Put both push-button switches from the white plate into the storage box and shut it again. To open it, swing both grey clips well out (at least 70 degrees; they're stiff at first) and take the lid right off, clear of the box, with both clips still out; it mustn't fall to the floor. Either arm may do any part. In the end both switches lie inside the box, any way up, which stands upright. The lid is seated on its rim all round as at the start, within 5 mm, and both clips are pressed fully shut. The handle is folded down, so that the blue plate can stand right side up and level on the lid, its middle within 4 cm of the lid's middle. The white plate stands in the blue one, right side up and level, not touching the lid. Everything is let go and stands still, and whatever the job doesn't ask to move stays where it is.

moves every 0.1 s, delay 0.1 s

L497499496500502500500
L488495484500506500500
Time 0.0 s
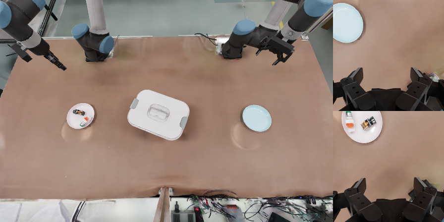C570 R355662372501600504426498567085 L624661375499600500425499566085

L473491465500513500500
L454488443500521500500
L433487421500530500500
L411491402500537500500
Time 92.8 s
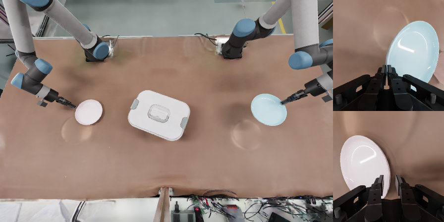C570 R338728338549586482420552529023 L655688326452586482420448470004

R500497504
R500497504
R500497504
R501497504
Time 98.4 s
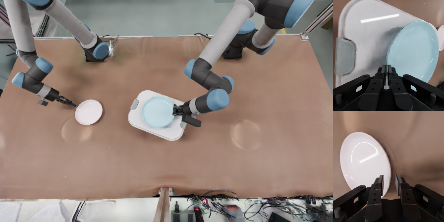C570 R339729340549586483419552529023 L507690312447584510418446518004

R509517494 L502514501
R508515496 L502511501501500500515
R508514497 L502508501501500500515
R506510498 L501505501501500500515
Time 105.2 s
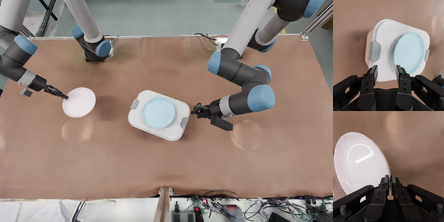C570 R352689337549586484419551529004 L530666303447584510418446518034

R499496498
R499496498
R499496498
R499497499
hold
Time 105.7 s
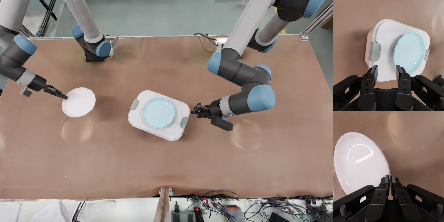C570 R352688337548586483419551529004 L530666303447584510417446518034

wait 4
R502501499
R508501495
R517500490501500501496
R528500483502501503496
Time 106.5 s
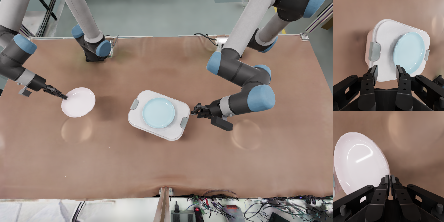C570 R353688336548586483419551529004 L530666303447584510417446518034

R541499476503502504496
R555498470504503505496
R569497466504504506496
R584496464503505506496
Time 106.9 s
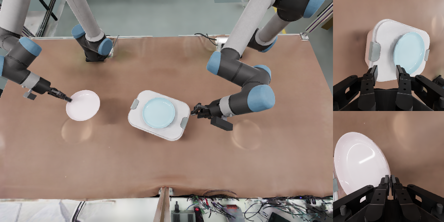C570 R362687331546588484418548531004 L530666303447584510417446518034

R598495464502505506496
R611493466501506505496
R623491471500507504496
R632490477499507502496
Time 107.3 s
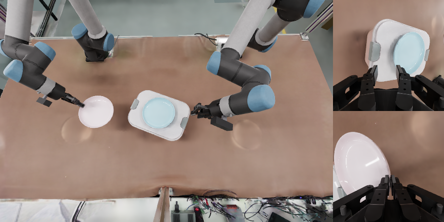C570 R384686322541590484417544535004 L530666303447584510417446518034

R604492485499506501496
R608491492498506500496
R612491500498506498496
R621489506497507497496
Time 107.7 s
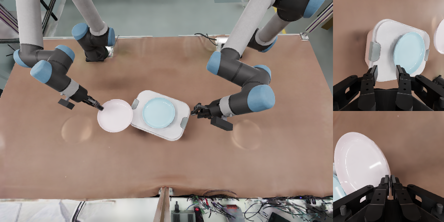C570 R412683318539590481419543539004 L530666303447584510417446518034

R627488514497507496496
R625488520497507495496
R617488525498506494496
R602490526498505494496
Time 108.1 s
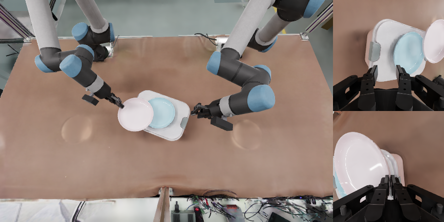C570 R441680320540589477422546543004 L530666303447584510417446518034

R584492525499504494496
R561494520499503495496
R539497513500502497496
R522499507
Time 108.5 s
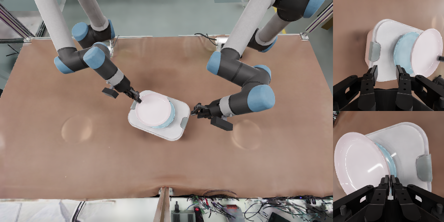C570 R462677326544586475426551545004 L530666303447584510417446518034

R511501503
R506502501
R503502500
R501502500
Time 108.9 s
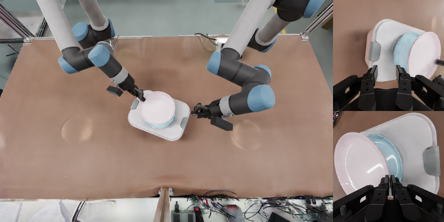C570 R466677328544586474427551546004 L530666303447584510417446518034

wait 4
R500506499
R500512499
R500517499
R500521499
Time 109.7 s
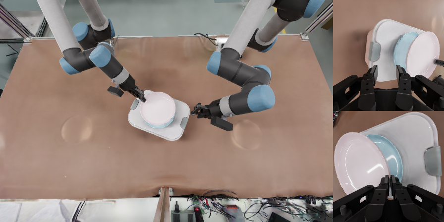C570 R467678327544586474427551546004 L530666303447584510417446518034

R500524500
R500524500
R500520500
R500519500
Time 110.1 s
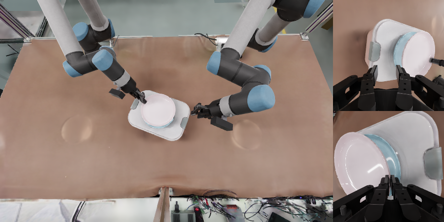C570 R467683327544586474427551546004 L530666303447584510417446518034

R500518500
R500517501
R500516501
R499514501
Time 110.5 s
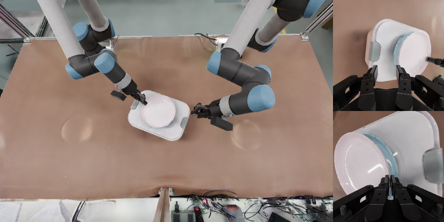C570 R467687327544586474427551546004 L530666303447584510417446518034

R500510501500500500514
R501507501500500500506
R501502501500500500510
R500498501500500500510
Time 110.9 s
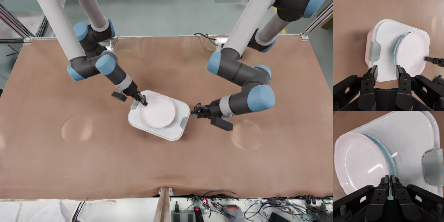C570 R467689326544586474427551545006 L530666303447584510417446518034

R498493503500500500505
R495488504
R493483505500500500522
R491480506500500500520
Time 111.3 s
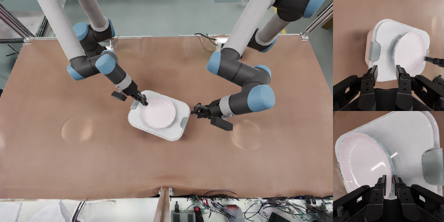C570 R467688327544586474427551545014 L530666303447584510417446518034

R492484505500500500520
R494488504500500500520
R496493503500500500512
R498496502
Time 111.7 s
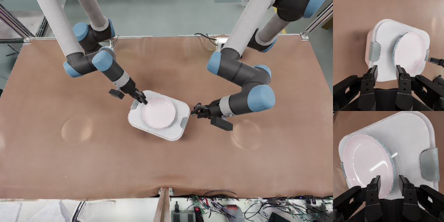C570 R465684328544586473427552545034 L530666303447584510417446518034

R499498502
R499499502
hold
hold
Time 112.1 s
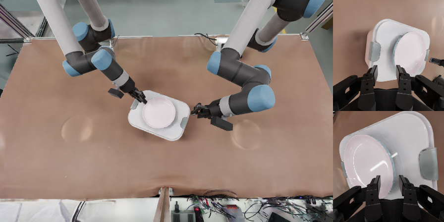C570 R465684328544586474427552545034 L530666303447584510417446518034

hold
R490488502
R467461509
R445437519
R440432524
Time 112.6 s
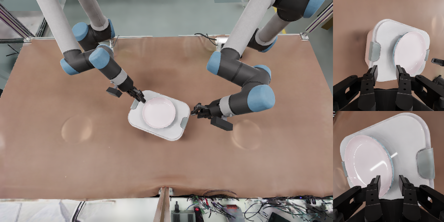C570 R462680329544586474427551545034 L530666303447584510417446518034

R452446521
R469465515
R483481509
R492491504
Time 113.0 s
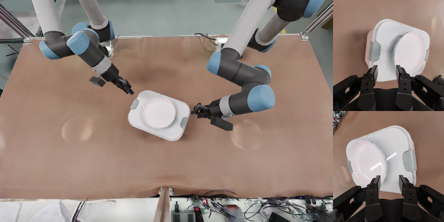C570 R450667334544586474427552545034 L530666303447584510417446518034

R497496501
R499499500
hold
hold
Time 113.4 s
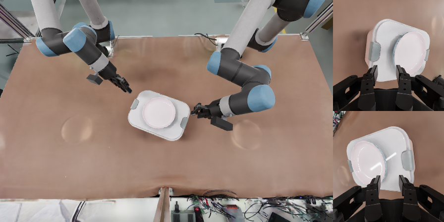C570 R448665335544586474427551545034 L530666303447584510417446518034

hold
hold
hold
hold
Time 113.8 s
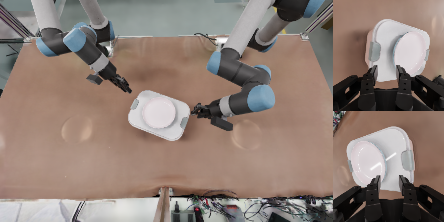C570 R448665334544586474427551545034 L530666303447584510417446518034

hold
hold
hold
hold
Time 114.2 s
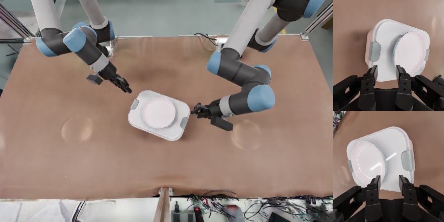C570 R448665334544586474427552545034 L530666303447584510417446518034

hold
hold
hold
hold
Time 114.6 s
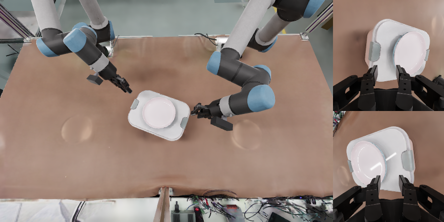C570 R448665334544586474427551545034 L530666303447584510417446518034

done
